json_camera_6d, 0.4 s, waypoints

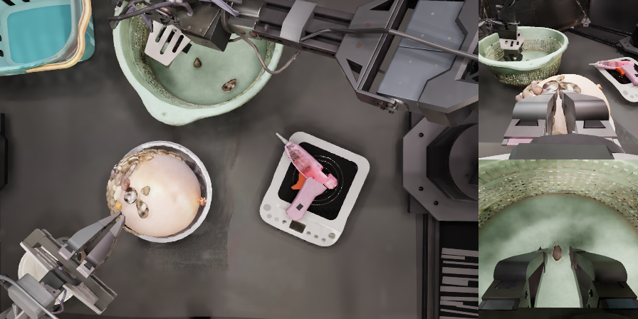R -97 -232 676, -11 -14 98, 50 -86 -7, 25. L -183 89 544, 65 -73 21, 75 66 -3, 2. Camera 689, -8 3 -100
{"right": {"position": [-0.097, -0.232, 0.676], "rotation": [-0.861, -0.483, -0.161, 0.498, -0.865, -0.068], "gripper": 0.025}, "left": {"position": [-0.183, 0.089, 0.544], "rotation": [0.120, -0.175, -0.977, 0.754, 0.656, -0.025], "gripper": 0.002}}

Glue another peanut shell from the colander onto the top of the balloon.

{"right": {"position": [-0.091, -0.232, 0.678], "rotation": [-0.859, -0.489, -0.151, 0.503, -0.861, -0.070], "gripper": 0.023}, "left": {"position": [-0.182, 0.089, 0.544], "rotation": [0.120, -0.176, -0.977, 0.754, 0.657, -0.026], "gripper": 0.001}}
